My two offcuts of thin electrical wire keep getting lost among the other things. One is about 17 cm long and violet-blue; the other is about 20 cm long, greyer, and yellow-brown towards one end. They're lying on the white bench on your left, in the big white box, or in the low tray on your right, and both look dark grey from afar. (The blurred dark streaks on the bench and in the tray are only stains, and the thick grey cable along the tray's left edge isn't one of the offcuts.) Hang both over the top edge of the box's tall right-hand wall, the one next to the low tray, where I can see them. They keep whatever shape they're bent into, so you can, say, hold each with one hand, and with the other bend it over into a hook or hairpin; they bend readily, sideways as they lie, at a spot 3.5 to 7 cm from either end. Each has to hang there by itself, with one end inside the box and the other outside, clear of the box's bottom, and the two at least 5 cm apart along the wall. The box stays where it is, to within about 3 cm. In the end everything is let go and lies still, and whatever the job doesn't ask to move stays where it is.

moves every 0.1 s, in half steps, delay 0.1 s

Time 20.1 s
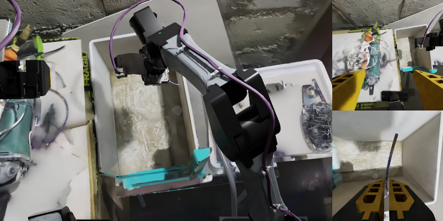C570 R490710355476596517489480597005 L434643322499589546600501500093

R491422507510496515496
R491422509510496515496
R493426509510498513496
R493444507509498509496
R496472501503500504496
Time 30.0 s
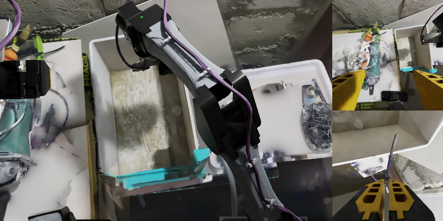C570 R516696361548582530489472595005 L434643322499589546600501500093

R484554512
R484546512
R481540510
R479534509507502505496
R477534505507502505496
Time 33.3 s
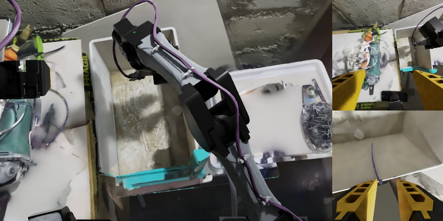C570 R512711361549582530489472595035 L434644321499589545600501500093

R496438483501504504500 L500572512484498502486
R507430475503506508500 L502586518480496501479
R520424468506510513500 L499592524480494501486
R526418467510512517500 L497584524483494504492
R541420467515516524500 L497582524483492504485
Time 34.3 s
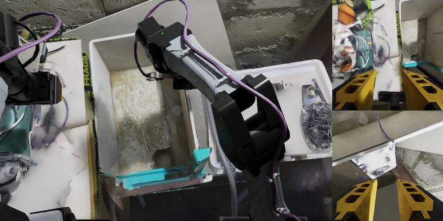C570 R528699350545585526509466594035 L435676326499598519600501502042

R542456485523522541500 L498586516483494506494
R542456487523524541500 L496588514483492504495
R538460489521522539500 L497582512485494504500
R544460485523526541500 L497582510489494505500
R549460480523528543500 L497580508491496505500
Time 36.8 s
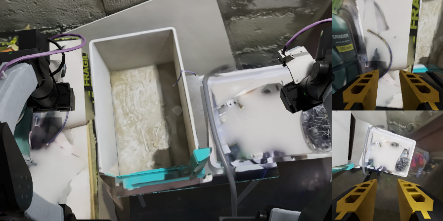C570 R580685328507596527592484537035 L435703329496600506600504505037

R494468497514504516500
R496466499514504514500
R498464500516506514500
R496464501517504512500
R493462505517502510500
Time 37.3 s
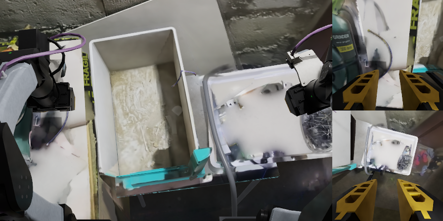C570 R582685326503597526594488532035 L435702330496600506600504505037

R487462506517500508500
R487462508517498508500
R487462508517498508500
R489464509515498508500
R491468507513498506500
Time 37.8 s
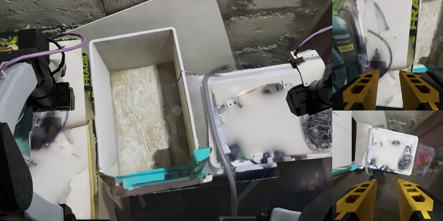C570 R582684325502596527595490530035 L435702329496600506600504505037

R493478507510498503500
R495490505506498503500
R499498504
hold
hold
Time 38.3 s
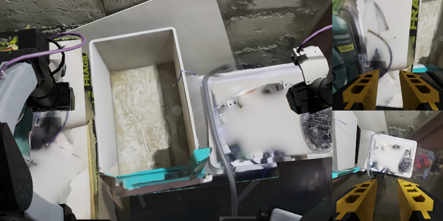C570 R581680326499595532595491530035 L435702329496600506600504505037

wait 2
L502506500
L502512500502498500500
L502514500
L504520499
L504526499
L504528499
L506530499502498500494
L506532499502498500494
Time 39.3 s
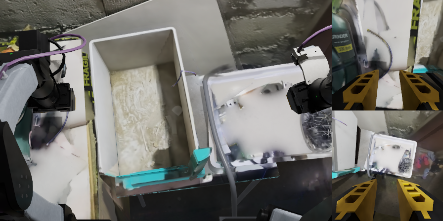C570 R581680326499595533595491530035 L435704329496600506600504506035

L506530497
L506530499
L506530499504498501500
L506528499
L506530499
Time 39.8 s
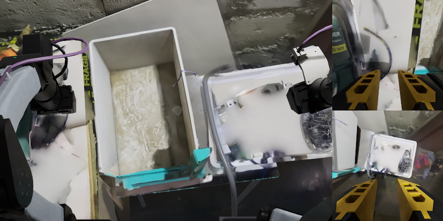C570 R581680326499595533595491531035 L435707329496600507600504507031

L506530501
L506530501
L504530501
L504530501
L502528498
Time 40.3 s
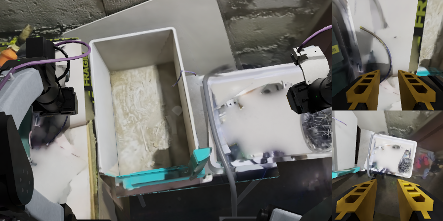C570 R581680326499595533595491531035 L435710329496600507600504507031

L502530496
L502530498
L502528498
L502530498
L502530498
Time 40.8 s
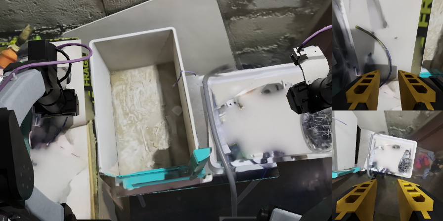C570 R581680326499595532595491531035 L435713330496600507600504507031

L502530496
L502530496
L502530496
L502528498
L502530498
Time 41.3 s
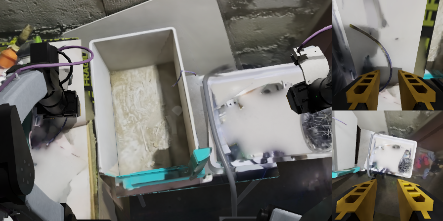C570 R581680326499595532595491531035 L435716330496600507600504507031

L500500500
hold
L500498500
hold
L500500502502500500468
L500500502502500500468
L500498502502500500488
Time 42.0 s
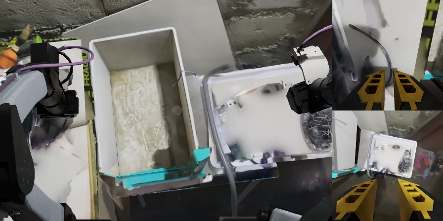C570 R581680326499595532595491531035 L435715330496600507600504507009

L500500502502500500492
L500500502502500500492
L500500502502500500492
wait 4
L500488500
L502478498
L504460497500504500492
L508440497500508502492
L519432496500520502492
L527434495499530504492
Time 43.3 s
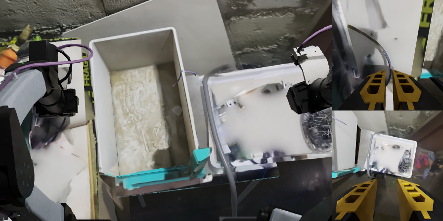C570 R581680326499595532595491531035 L436712330496600508600504506009

L534456488495542507492
L536470484493550509492
L536478486493554511492
L534478490495556511492
L531476492497556512492
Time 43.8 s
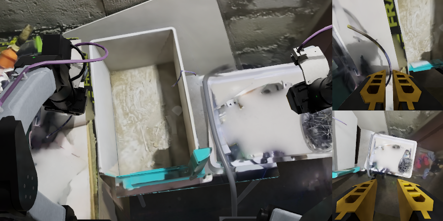C570 R581680326499595532595491531035 L444707330495600507597507478009

L531474494499556510492
L533474496499558510492
L533474496497558512492
L533476496497558512492
L533476496497558512492
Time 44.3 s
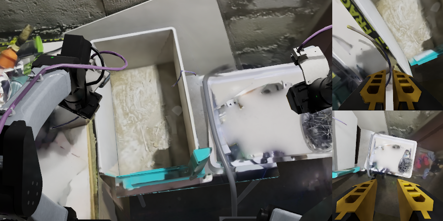C570 R581680326499595532595491531035 L452706330492599508585511448009

L531480494495558511492
L531480494495558511492
L533480494494558513492
L533482494492558513492
L533482492490558513492
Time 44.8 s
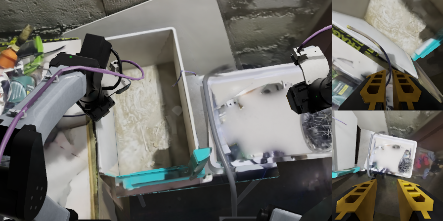C570 R581680326499595532595491531035 L460704329490599510562514423009

L531486492490558513492
L532492490488560515492
L532496488486560516492
L534496490486560516492
L532498490486560516492
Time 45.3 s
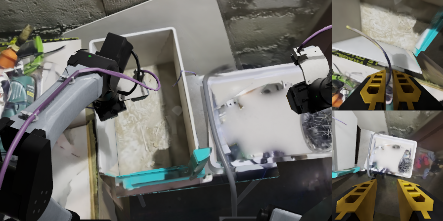C570 R581680326499595532595491531035 L468702330489599512532515406008

L530498488484558516492
L530498488484558518492
L530498488484558518492
L530498486484558518492
L530498486484558518492
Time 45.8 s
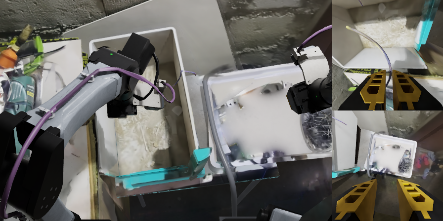C570 R581680326499595532595491531035 L476701330487598513501513401008

L530498486484558518492
L526500487484556518492
L522500487484550518492
L516502486484544516492
L512502485486538516492
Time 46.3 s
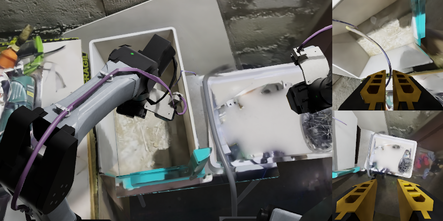C570 R581680326499595532595491531035 L484700330485598513468508406008

L508502485486534514492
L506502487486530514492
L503502488486526514492
L503502488488524513492
L502502486488522513492
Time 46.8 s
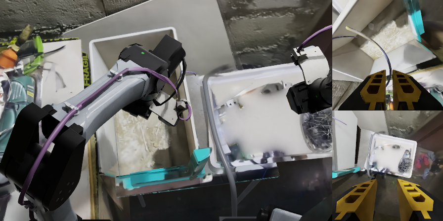C570 R581680326499595532595491531035 L487700330484598513454505411008

L498502486488518513492
L494504487489514511492
L492504487491510511492
L492506487491508511492
L490506487491506511492
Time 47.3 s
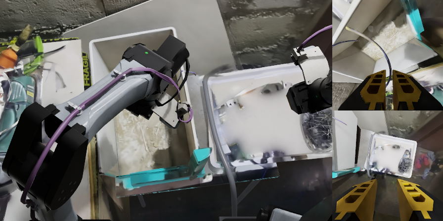C570 R581680326499595532595491531035 L488699329484598513450503414008

L491504489491506509492
L495502491493504505492
L497498496
hold
hold
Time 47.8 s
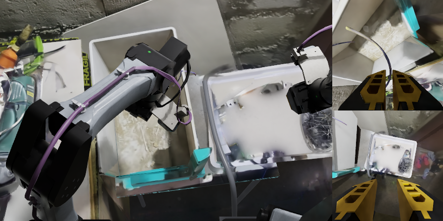C570 R581680326499595532595491531035 L487700328480597510447497415008

hold
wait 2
L502500500503498506492
L502496498504498515492
L501492496506496529492
L497488494507494539492
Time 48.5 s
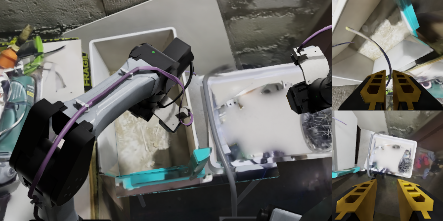C570 R581680326499595532595491531035 L488699328475596511445495417008

L489484491510490550492
L481480488511488554492
L477484487511488554492
L475486487512488552492
L483508492509488539492
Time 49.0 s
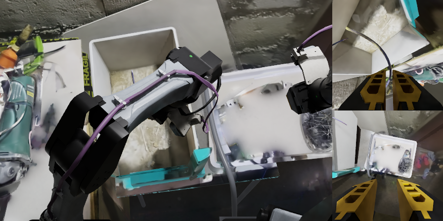C570 R581680326499595532595491531035 L491699327449585515449484416008

L490528497507490527492
L498544500506492517492
L507550505505492511492
L521540507505494505492
L535528510508494501492
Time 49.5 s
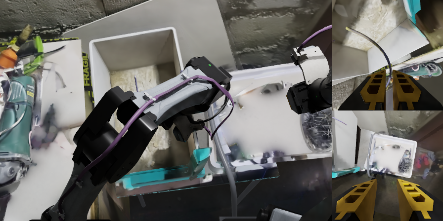C570 R581680326499595532595491531035 L492707327438578514453478415008

L535508509508496497492
L534494504506496497492
L523482495501496494492
L515478490497494494492
L514478484494494485492
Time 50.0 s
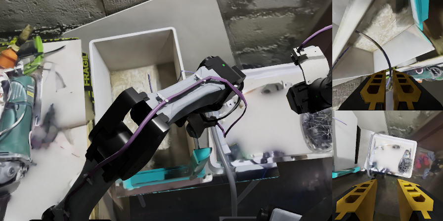C570 R581680326499595532595491531035 L500707330442580518451484414008

L519478480491496477492
L523480481490496465492
L526476483490500450492
L524480489491500440492
L521486497492500434492
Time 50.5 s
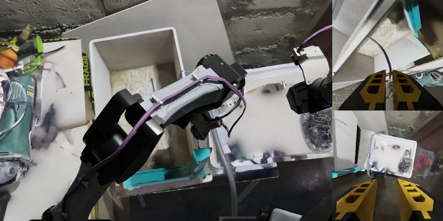C570 R581680326499595532595491531035 L503706326453587513449485415008

L519498506492500433492
L523504509493502431492
L529506508495504431492
L535502509497506427492
L539496509497506425492
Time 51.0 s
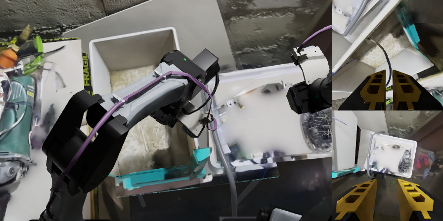C570 R581680326499595532595491531035 L501708325486599504447496415008

L541492511499504425492
L545488514499504425492
L547488512500506423492
L547484512500506423492
L547480510502506422492
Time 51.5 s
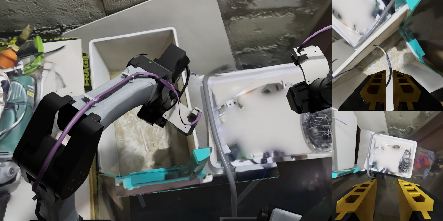C570 R581680326499595532595491531035 L502712325520598497449508415008

L549476512502506422492
L549472512504506422492
L549464512504506424492
L547460510505506426492
L545442510508506438492
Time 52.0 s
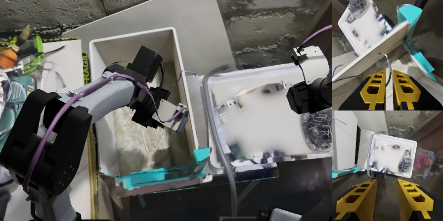C570 R581680326499595532595491531035 L505714324552585492454520413008

L542430505508506451492
L538416505509504463492
L534406504510504471492
L539406509509502477492
L549410512506502481492
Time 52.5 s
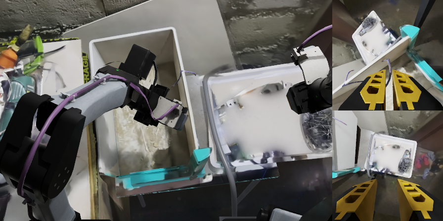C570 R581680326499595532595491531035 L509708325562578493456527414008

L545428508504500482492
L540442501500500484492
L531454498498498486492
L524456501500496486492
L520462501500496486492
